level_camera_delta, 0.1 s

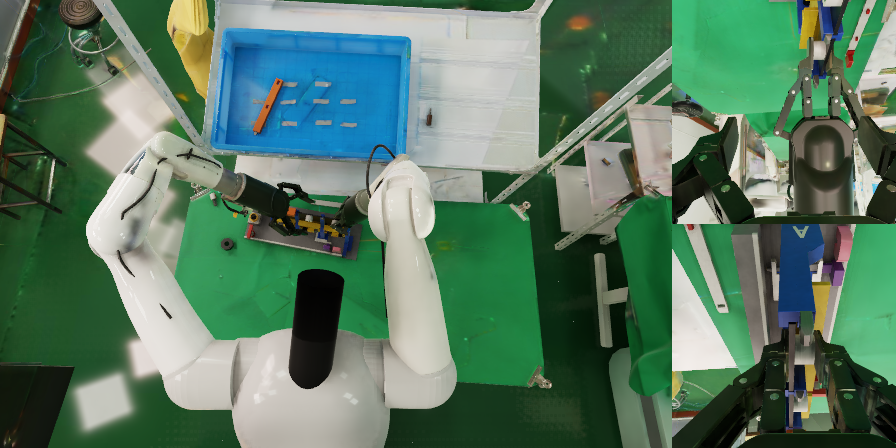R 6 1174 374, -35 94 6, -19 -1 -98, 18. L -67 1057 350, 69 71 -10, 16 -2 99, 88. Camera 1347, 1 95 30, 100 -1 0

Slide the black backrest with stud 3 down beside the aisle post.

R500500500500500500513 L500500500500500500501
